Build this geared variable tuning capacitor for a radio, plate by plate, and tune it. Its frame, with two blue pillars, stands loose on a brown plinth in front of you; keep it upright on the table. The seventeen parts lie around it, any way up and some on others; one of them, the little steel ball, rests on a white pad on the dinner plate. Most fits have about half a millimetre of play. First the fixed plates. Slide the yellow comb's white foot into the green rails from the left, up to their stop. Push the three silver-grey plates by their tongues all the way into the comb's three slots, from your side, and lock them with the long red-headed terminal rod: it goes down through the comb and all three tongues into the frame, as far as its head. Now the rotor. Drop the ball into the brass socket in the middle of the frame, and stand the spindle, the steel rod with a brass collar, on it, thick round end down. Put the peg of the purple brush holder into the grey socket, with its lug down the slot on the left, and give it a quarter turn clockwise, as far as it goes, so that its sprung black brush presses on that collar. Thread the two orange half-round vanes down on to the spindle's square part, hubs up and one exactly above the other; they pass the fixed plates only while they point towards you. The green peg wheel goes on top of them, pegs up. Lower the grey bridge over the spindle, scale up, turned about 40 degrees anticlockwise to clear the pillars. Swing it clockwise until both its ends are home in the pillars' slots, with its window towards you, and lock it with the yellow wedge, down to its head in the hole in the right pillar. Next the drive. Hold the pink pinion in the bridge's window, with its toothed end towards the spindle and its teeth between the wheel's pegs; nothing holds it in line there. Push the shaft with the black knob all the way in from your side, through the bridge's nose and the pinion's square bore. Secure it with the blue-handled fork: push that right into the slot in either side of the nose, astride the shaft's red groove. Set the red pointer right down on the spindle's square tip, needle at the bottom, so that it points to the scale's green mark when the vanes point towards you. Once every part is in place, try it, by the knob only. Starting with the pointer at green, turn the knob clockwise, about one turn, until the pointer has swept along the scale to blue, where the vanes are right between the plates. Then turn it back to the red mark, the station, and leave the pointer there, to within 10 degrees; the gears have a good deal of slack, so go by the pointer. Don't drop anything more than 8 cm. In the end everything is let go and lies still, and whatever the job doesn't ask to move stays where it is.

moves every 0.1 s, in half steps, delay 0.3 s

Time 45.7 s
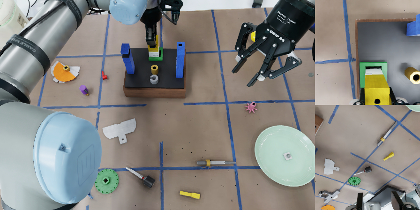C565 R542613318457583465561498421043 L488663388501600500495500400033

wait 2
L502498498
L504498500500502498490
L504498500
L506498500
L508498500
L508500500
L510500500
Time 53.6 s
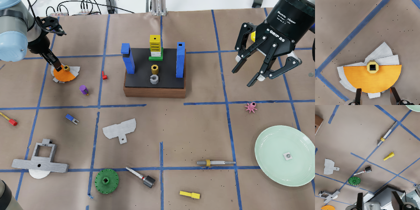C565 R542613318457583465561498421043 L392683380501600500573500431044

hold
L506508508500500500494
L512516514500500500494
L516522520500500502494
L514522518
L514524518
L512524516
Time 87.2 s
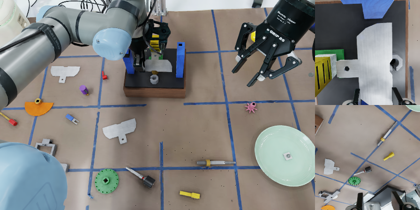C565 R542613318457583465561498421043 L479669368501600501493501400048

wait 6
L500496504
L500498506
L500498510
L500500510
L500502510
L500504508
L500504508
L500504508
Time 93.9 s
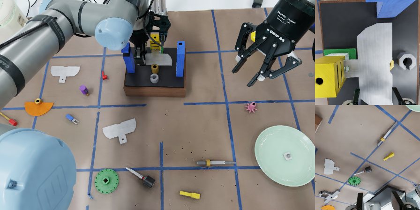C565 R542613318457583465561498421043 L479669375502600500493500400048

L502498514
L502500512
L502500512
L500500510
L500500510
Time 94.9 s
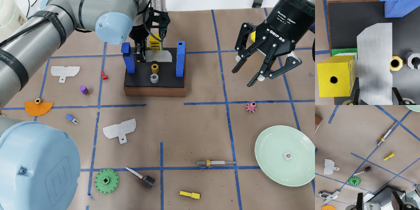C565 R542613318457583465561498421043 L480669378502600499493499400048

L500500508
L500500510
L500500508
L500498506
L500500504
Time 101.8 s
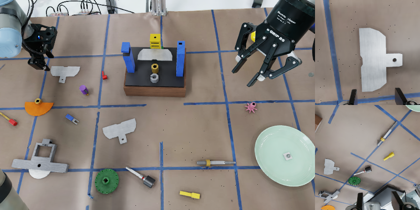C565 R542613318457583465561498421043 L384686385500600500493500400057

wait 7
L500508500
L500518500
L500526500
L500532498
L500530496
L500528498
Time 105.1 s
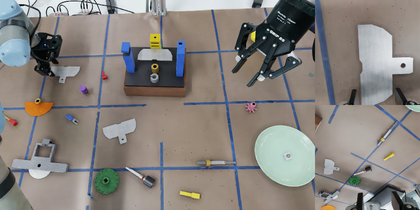C565 R542613318457583465561498421043 L384697385500600500493500400057

L500512496
L500510498
L500506498
L500506498
L500504498
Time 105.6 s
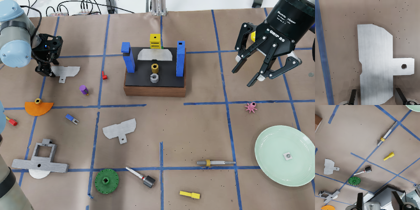C565 R542613318457583465561498421043 L384698385500600500493500400057

hold
hold
hold
hold
hold
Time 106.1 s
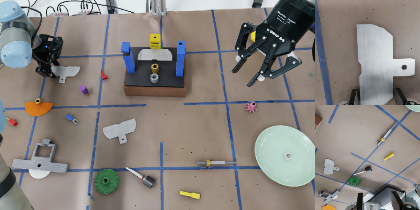C565 R542613318457583465561498421043 L384699385500600500493500400057

L500498500502500500480
L500498500502500500480
L500498500502500500480
hold
L500496498500500500489
L500494498500500500489
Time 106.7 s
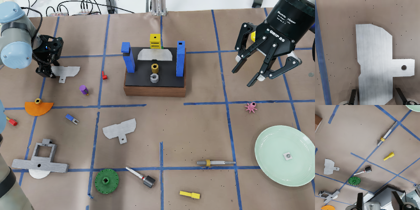C565 R542613318457583465561498421043 L384699385500600500493500400053

L500494500500500500489
L500494500
L500496500
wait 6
L500492502
L500486502
L500466502
L500450502500498500490
L500444502
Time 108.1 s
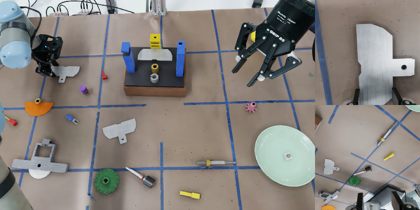C565 R542613318457583465561498421043 L384698385500600500493500400048

L500446500
L500460500
L500474500
L500486500
L500494500
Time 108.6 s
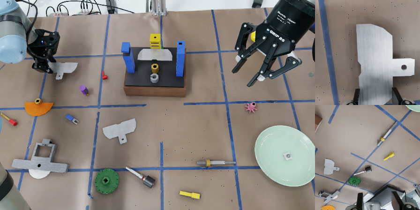C565 R542613318457583465561498421043 L383691385500600500494500400048

hold
hold
hold
hold
L504498500500504498490
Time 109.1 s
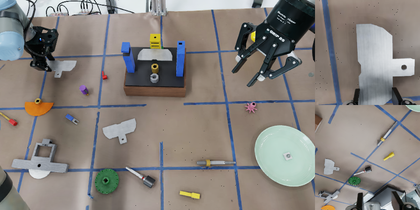C565 R542613318457583465561498421043 L383689385500600500494500400048

L514490502500512498490
L530476503500524500490
L552460507500540500490
L574442506500556500490
L594426506500572500490
L610412506500584500490
L624402501500596500490
L636392497500604500490
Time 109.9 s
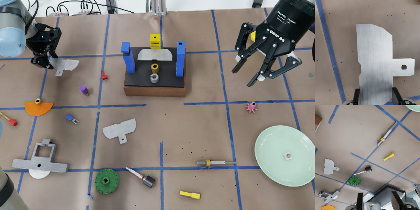C565 R542613318457583465561498421043 L389684386501600500479500402048

L644386489500610500490
L650382483502614500490
L650380475502616500490
L645382469502614500490
L639386465500610500490
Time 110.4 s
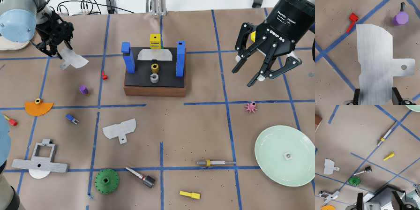C565 R542613318457583465561498421043 L407669386501600500435500424048

L629394461500602500490
L617404462500592500490
L599418462500580500490
L581432468500564500490
L559452475500548500490
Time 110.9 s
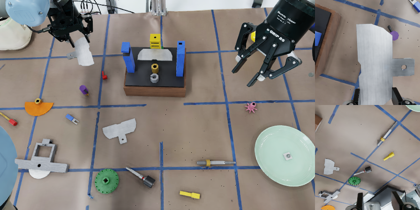C565 R542613318457583465561498421043 L429652382501600500404501472048

L538468483500530500490
L522482490500518500490
L512490496500510500490
L506496498
hold
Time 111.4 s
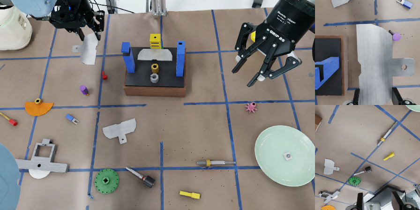C565 R542613318457583465561498421043 L440643377501600500400501503048

hold
hold
hold
L504500500500502500490
L514500498500510500490
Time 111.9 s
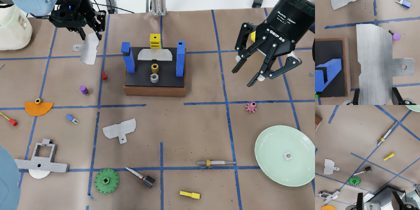C565 R542613318457583465561498421043 L441642377501600500400501507048

L532500495500524500490
L552500491500540500490
L574500488500556500490
L594500484500570500490
L610500478500584500490
L623500473500594500490
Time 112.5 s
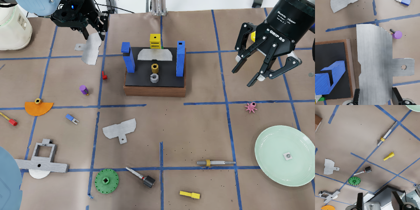C565 R542613318457583465561498421043 L445641376501600500401501516048

L635500467500602500490
L641500461500608500490
L645500457500612500490
L645500451500614500490
L643500449500612500490
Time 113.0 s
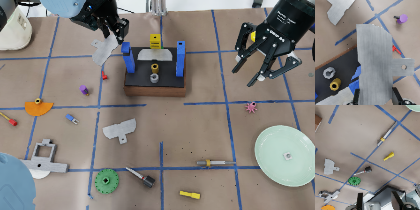C565 R542613318457583465561498421043 L462640373501600500418501557048

L637500447502608500490
L627502447500600500490
L613502452500590500490
L597502456500578500490
L579502462500564500490
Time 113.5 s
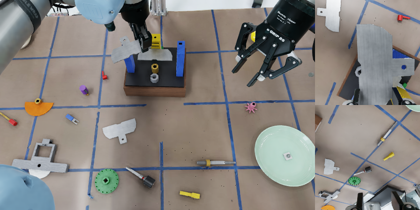C565 R542613318457583465561498421043 L483640366501600500463501593048

L557504473500548500490
L538504481500530500490
L522504490500518500490
L510504496500508500490
L504506498
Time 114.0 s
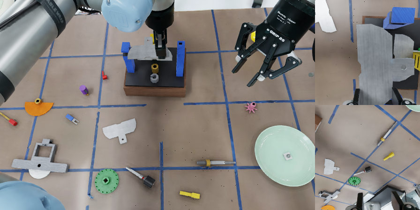C565 R542613318457583465561498421043 L497639359501600500501500600048

L502506500
L500506500
L500506500
L500506500
L500504500
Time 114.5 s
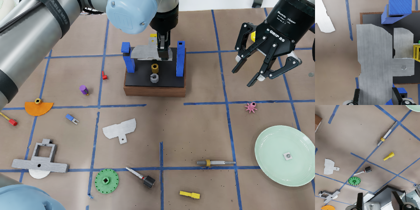C565 R542613318457583465561498421043 L499639358501600500507500600048

hold
hold
hold
hold
L501550524
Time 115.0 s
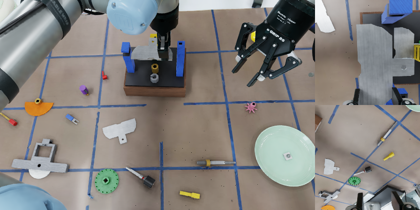C565 R542613318457583465561498421043 L499640358501600500507500600048

L501646562
L500694580
L497672568
L497624546
L497572526
L498536512
L498516506
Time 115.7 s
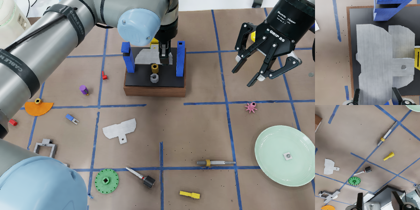C565 R542613318457583465561498421043 L499658366501600500506500600048

L498506502
hold
L500496500
L500494498
L500494498
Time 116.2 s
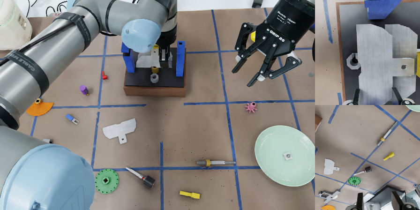C565 R542613318457583465561498421043 L499665368501600500507500600048

L500494498
L500494500
L500494500
L502494500
L502496502
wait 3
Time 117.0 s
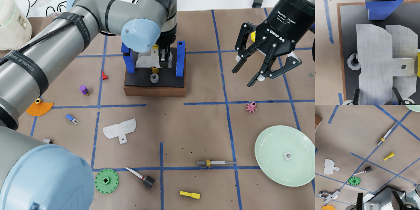C565 R542613318457583465561498421043 L499665368501600500507500600048

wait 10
L500500502
L500500504
L500500508500500502490
L500500510
L500500508
L500500508
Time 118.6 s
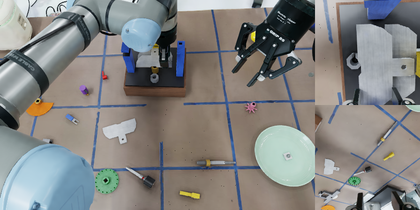C565 R542613318457583465561498421043 L499665369501600500507500600048

L500500508
L500498508
L500498508
L500498508
L500498508
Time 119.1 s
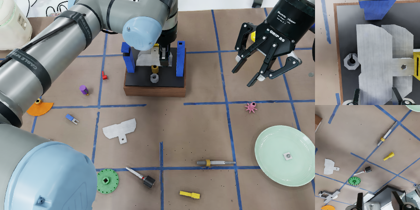C565 R542613318457583465561498421043 L499665370500600500507500600048

L500498508
L500498508
L500500508
L500500508
L500500508
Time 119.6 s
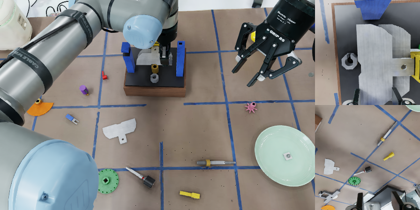C565 R542613318457583465561498421043 L499665371500600500507500600048

L500500506
L498498506
hold
hold
hold
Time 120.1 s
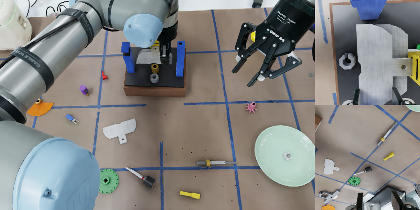C565 R542613318457583465561498421043 L500665372500600500507500600048

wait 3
L502500506
L502498510500500502490
L502498514
L500498514
L500498516
L500500516
L500500516
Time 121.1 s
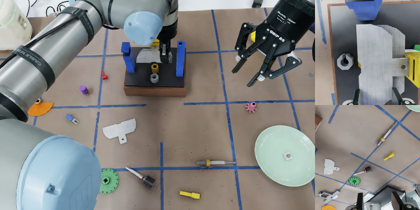C565 R542613318457583465561498421043 L499665373500600500507500600048

L500500516
L500500514
L500500512
L500500512
L500500510
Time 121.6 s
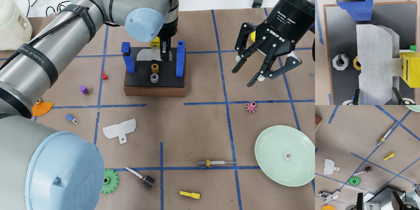C565 R542613318457583465561498421043 L499665375499600500507501600048

L500500510
L500500508
L500500508
L500500508
L500500508
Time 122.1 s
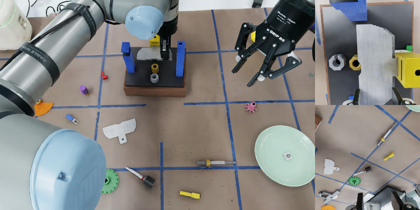C565 R542613318457583465561498421043 L500665377499600500507500600048

L500500508
L500500510
L502500510
L502500508
L500500506
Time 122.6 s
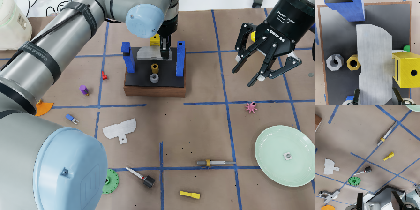C565 R542613318457583465561498421043 L500665378499600500507500600048

L500500504
hold
hold
hold
L500500502500500500514
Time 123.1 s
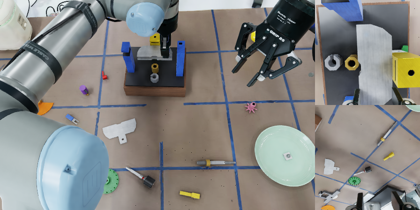C565 R542613318457583465561498421043 L500665379499600500507501600048

L500500502500500500509
L500500502500500500509
L500500502500500500509
L500492502500500500506
L500488500
L500466498
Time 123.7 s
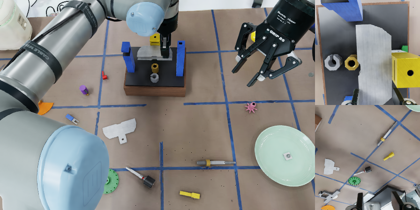C565 R542613318457583465561498421043 L500665379499600500507500600055

L500446496
L487424476500494500500
L475406457500488500500
L456396427500478500500
L440396399500470500500
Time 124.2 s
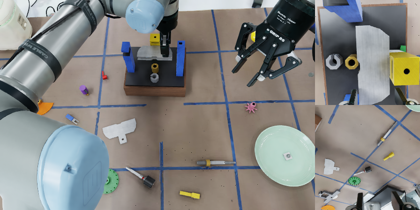C565 R542613318457583465561498421043 L500662379499600499507501600057

L429396379500464498500
L423396368500460498500
L440422395502470498500
L440422393502468500500
L438422389502468500500
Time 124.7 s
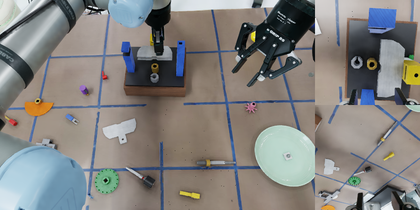C565 R542613318457583465561498421043 L493647369499600499495501600057

L440426397500470500500
L444432405500472500500
L459452431500480500500
L475470455500488500500
L485484472500494500500
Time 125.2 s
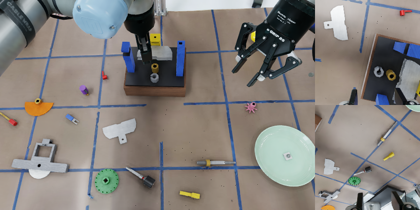C565 R542613318457583465561498421043 L483634352500600500478500598057

L494492484
L496496490
L498498494
L498500496
hold
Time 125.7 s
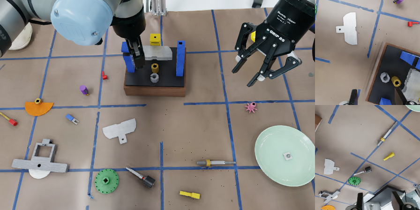C565 R542613318457583465561498421043 L480630346500600500472500596057

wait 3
L500514500
L494552496
L484606488
L471666473
L457714449
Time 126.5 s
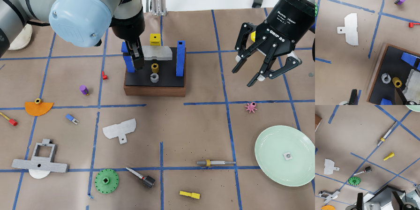C565 R542613318457583465561498421043 L479630345500600500472500596057

L446746421
L455696431
L450694411
L448680399
L450664395
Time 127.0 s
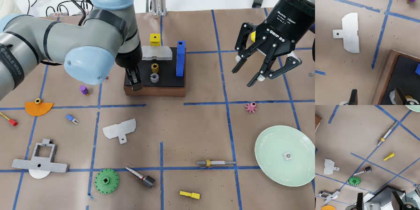C565 R542613318457583465561498421043 L475655340500600500472500596057

L458632407
L471588433
L481552458
L490526478
L496512490
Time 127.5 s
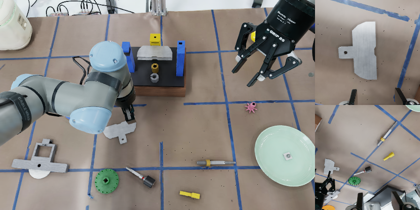C565 R542613318457583465561498421043 L467681326500600500472500596057

L498506496
hold
hold
hold
hold
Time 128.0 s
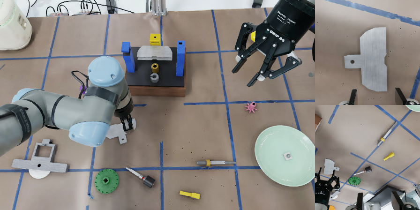C565 R542613318457583465561498421043 L465686322500600500472500596057

hold
L500510502
L500518502
L500526502
L500532500
L500526500
L500526498
L500524498
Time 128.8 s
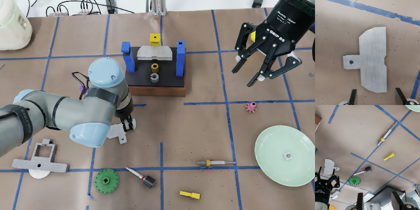C565 R542613318457583465561498421043 L465688322500600500472500596057

L500524498
L500524500
L500524500
L500522500
L500520498
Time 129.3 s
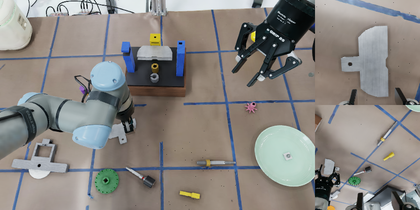C565 R542613318457583465561498421043 L465691322500600500472500596057

L500518498
L500516498
L500514498
L500512500
L500512500
